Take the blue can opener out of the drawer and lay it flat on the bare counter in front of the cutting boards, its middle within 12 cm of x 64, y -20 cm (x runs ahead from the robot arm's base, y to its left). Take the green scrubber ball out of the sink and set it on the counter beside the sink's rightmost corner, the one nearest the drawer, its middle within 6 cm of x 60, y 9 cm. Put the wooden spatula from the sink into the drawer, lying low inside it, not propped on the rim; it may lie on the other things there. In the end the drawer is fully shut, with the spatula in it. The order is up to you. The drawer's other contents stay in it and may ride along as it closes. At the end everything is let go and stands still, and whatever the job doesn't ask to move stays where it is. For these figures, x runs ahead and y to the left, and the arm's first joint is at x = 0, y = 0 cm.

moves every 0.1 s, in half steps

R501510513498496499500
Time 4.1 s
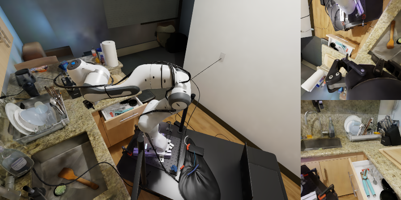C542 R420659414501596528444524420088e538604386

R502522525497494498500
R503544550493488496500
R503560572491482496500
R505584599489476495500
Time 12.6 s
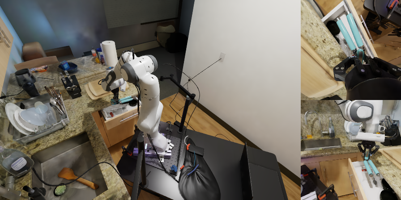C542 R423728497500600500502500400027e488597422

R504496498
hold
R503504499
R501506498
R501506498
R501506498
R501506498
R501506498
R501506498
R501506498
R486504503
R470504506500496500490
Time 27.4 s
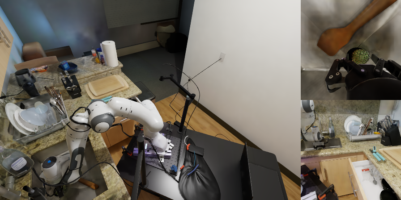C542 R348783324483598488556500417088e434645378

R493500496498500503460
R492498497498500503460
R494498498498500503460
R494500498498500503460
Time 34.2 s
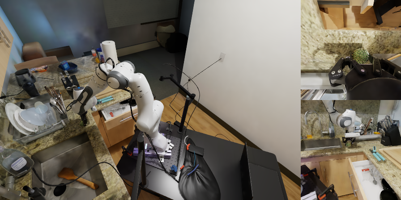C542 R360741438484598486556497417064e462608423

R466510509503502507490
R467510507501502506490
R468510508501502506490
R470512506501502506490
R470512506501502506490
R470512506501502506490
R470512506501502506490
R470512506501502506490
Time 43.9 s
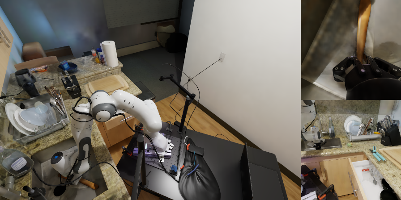C542 R372783342501600502469502405029e437634386

R502510501496502502469
R503510502496502502473
R503502502496500502473
R503494502496500502473
R503470502
R503448502
R503410502
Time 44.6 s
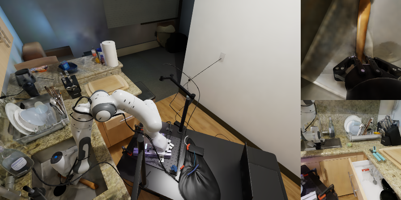C542 R371782342500600501468501405027e438632386

R505378503
R514344504
R522322510
R528316511
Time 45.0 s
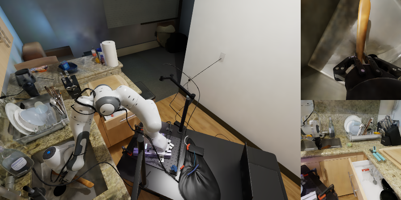C542 R368764341499600501467501406027e444623389

R533318515
R535342516
R535364516
R533398515
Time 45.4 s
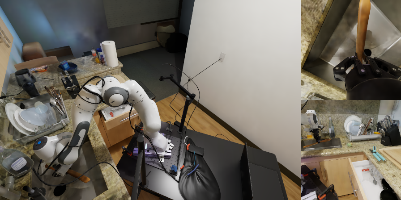C542 R368741341499600502467501406027e454612392

R530422513
R528452511495498497490
R526474508495498497490
R526488508495496497490
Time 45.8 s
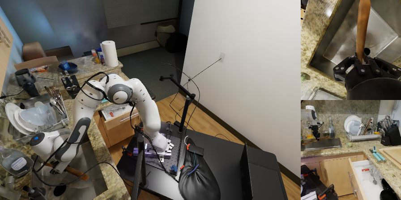C542 R369734342499600502466501406027e458609393

R524492506495496497490
R522492507495496497490
R520490506495496497490
R520490506495496497490
R518488505495496497490
R518488505495496497490
R518488505494498498490
R518488505494498498490
R518488502494498498490
R518488502494496498490
R518488502494496498490
R517488504494496498490
R518488505
R518488505
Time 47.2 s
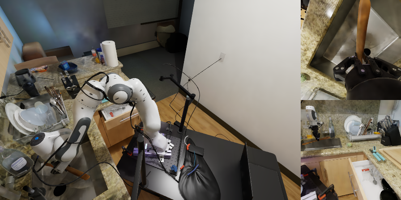C542 R370735342500600502467502406027e458609393

R524484518496494499490
R529480533496492499490
R541470561496488499490
R551462583494484498490
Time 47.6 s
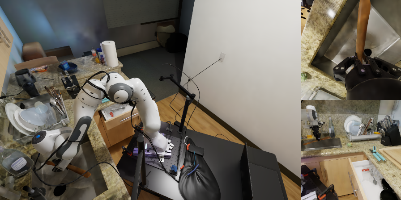C542 R371734346500600502470502405027e461607395

R564450614494480498490
R573442637494476501490
R584442656496474502490
R594444667496472502490
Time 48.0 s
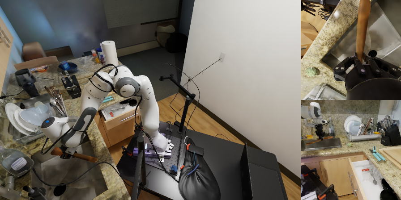C542 R375729361502600501478501402027e469602399

R598454672498470503490
R598462675498470503490
R599474673498468503490
R598482672497468505490
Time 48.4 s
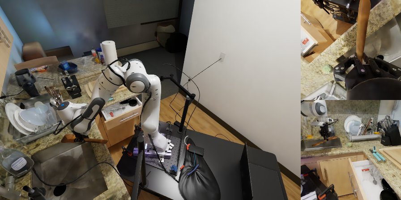C542 R387724390503600501494501400027e486596403

R597490669497470505490
R594494667497470505490
R589496664496470507490
R584498663496470507490
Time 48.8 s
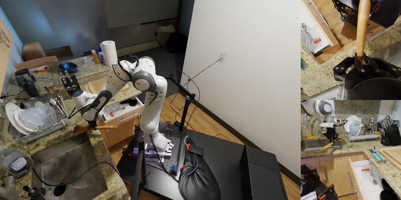C542 R399723416504600501507500400027e496594405

R581500661497468508490
R580500663499468509490
R577500663501468510490
R574500664501468510490
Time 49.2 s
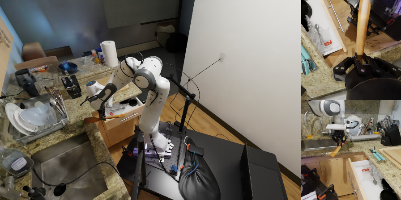C542 R408723438504600499519498402027e501594407

R573502663501468510490
R573502663502468508490
R570504663502466508490
R564504664503466507490
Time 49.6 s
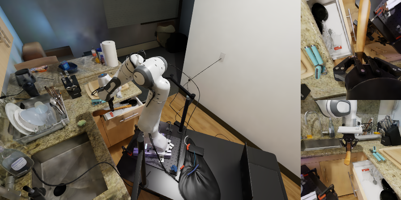C542 R421723465502600499534498406027e503594411

R559508668503466507490
R554516672502468504490
R549534662502470504490
R543550650503472502490
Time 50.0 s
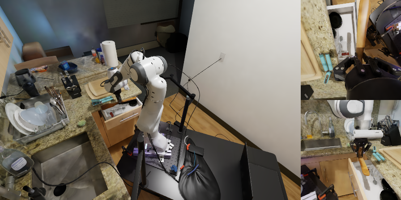C542 R432724489502600499547498412027e500595417

R530576622502476504490
R519594599502480504490
R508612568502486504490
R501624546502490504490
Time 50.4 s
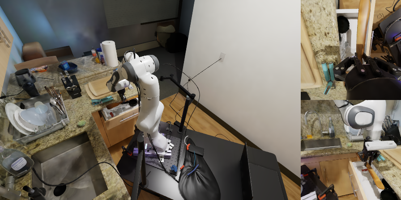C542 R436736501502600499554498416027e488598425

R497618529502494504490
R496606521
R495578518
R493554517504498505490
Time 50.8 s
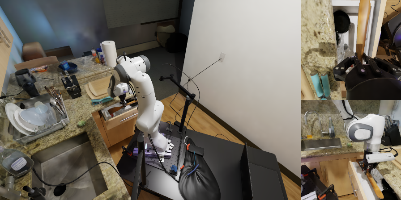C542 R436751502503600498555497416027e476603431

R493528517504498505490
R495512516503498507490
R496504514503498507490
R497500512502498508490
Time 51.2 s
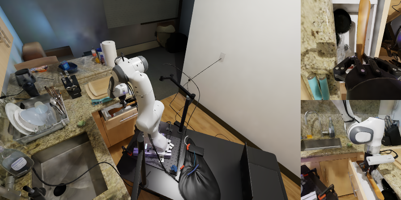C542 R436753503504600499555497417027e474605433

R499502509503498507490
R498502506503498507490
R498502506503500507490
R498502506503500507490
R498502506503500507490
R498502506503500507490
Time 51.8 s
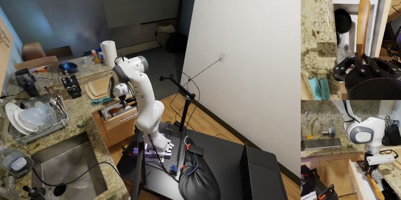C542 R436753504503600499555497417027e474605433

R498502506503500507490
R501502506503498507490
R503502502
R504504498
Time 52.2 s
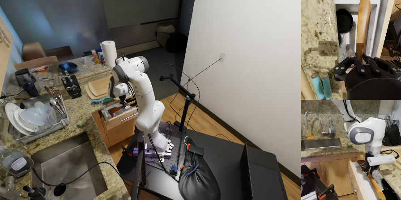C542 R435753505501600500555499417027e474605433

R503502495
R502502494
R502502494
R503502495
R503502495
R503502495
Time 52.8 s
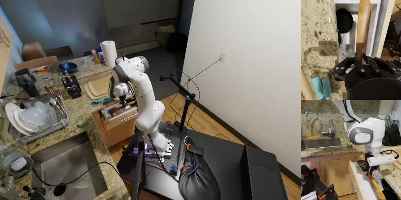C542 R435753505501600500556500417027e474605434

R502500497
R502500497
R502514497
R502526497
R504550498
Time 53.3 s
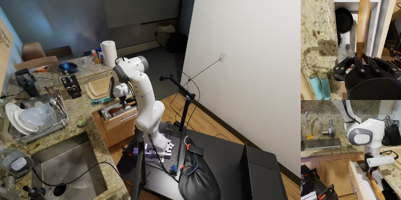C542 R435755504500600500556500417027e473606434

R504568498
R503576499
R502578501
R499566504
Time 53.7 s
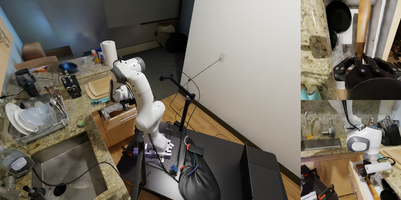C542 R436765503500600500556500417027e469610439

R496552509
R494542513
R492536512
R492526512
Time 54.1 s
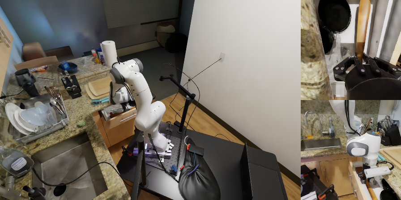C542 R437771503500600500556500417027e466614442

R493520510
R492512509
R492506509
R492502509500500500516
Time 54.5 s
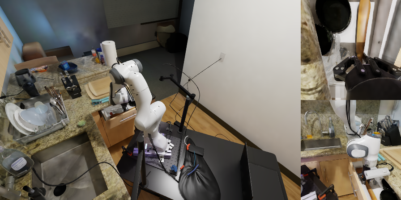C542 R437773503500600500556500417027e464615444

R492502509500500500516
R495502508500500500516
R496502507500500500510
R496502507
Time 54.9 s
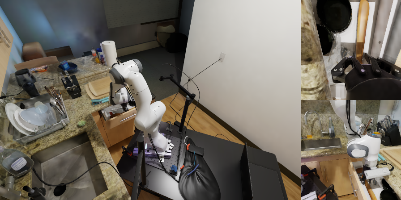C542 R436773503500600500556500417044e464615444

R497502505
R497502505
R497502505
R497502505
R497502505
R497502505
R497502505
R498502503
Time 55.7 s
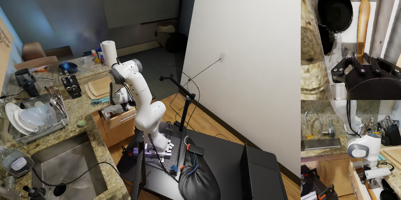C542 R436773504500600500556500417044e464615444

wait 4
R502490497
R503480495502500501500
R505462492503500502500
R509442487505500503500
R511414483508500505500
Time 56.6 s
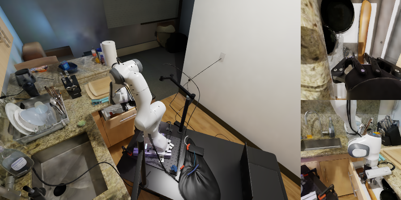C542 R435771505499600502556502417044e465614443

R514392475510500507500
R516372468507524507500
R517362459504550508500
R527374437501576510500
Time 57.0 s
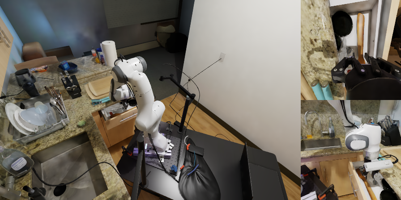C542 R437757506497600507544508410044e473606435

R538390417498592511500
R552422391496602514500
R565448373495606516500
R573470359493608517500
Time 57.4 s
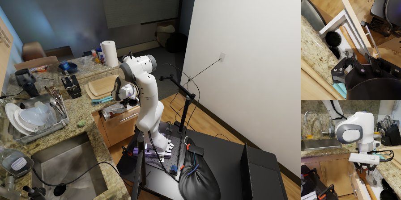C542 R442746499497600509502509400044e486599426

R574482355495608518500
R572496358498608521500
R570506364500606522500
R557536384502594523500
